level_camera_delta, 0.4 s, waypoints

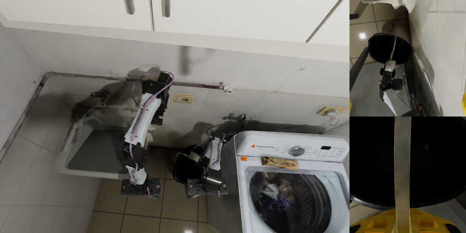R 213 1425 330, -24 96 16, 47 -2 88, 8. L -62 743 417, -4 99 17, 17 -16 97, 94. Camera 988, 2 88 47, 100 -2 0

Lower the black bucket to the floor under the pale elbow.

R501500504501500500492 L500501500501500500501
